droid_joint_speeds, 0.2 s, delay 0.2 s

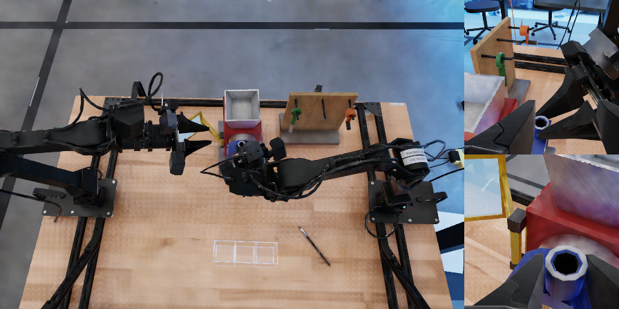R joints 6 109 86 -32 59 46, 98 -1 212, 82 39 -42, 46 -88 9, 20. L joints 12 60 52 -6 0 -1, 67 92 325, 18 -95 -26, -98 -19 1, 33. Camera -308 19 1022, 43 1 -91, 2 -100 0

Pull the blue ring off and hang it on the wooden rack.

[-0.17, 0.10, 0.03, 0.07, 0.09, -0.17, 1.00, 0.00, 0.00, 0.00, 0.00, 0.00, 0.00, 0.58]
